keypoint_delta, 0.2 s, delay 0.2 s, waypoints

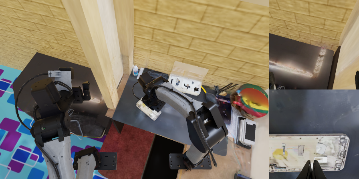R 89 821 275, 1 100 -1, 76 -2 -65, 5. L -237 568 287, 1 55 83, 100 -1 0, 98. Camera 868, 0 91 42, 100 1 0

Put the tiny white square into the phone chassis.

R462506502500499502492501506 L500500500500499500500499500
